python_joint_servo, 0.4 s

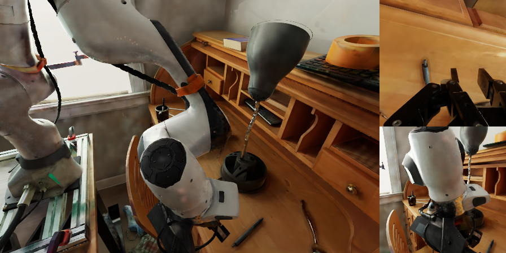R joints -35 24 -10 -129 59 153 -109, 411 -383 67, 37 7 -93, -19 98 0, 28. Camera 246 -589 563, 34 75 -57, 91 -41 0
arm.servo_j([-0.606, 0.418, -0.181, -2.248, 1.033, 2.671, -1.896])
arm.gripper.move(0.028)

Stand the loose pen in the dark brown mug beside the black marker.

arm.servo_j([-0.700, 0.562, -0.133, -2.046, 1.161, 2.574, -2.030])
